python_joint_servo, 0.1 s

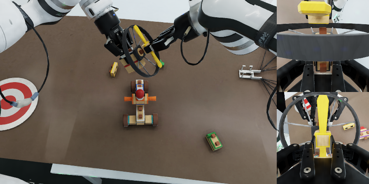R joints 65 -6 -34 -114 47 129 -54, 468 23 317, -2 74 -67, 89 -30 -36, 31. L joints -12 10 -10 -98 -43 86 88, 459 87 264, -48 -58 -66, -88 30 38, 32. Camera -7 8 859, 49 6 -87, 10 -99 -1
right.servo_j([1.133, -0.108, -0.589, -1.998, 0.825, 2.243, -0.945])
right.gripper.move(0.031)
left.servo_j([-0.209, 0.174, -0.180, -1.706, -0.744, 1.506, 1.530])
left.gripper.move(0.032)

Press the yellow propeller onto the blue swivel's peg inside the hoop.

right.servo_j([1.134, -0.124, -0.585, -2.016, 0.834, 2.253, -0.954])
right.gripper.move(0.000)
left.servo_j([-0.207, 0.186, -0.183, -1.694, -0.742, 1.510, 1.529])
left.gripper.move(0.000)
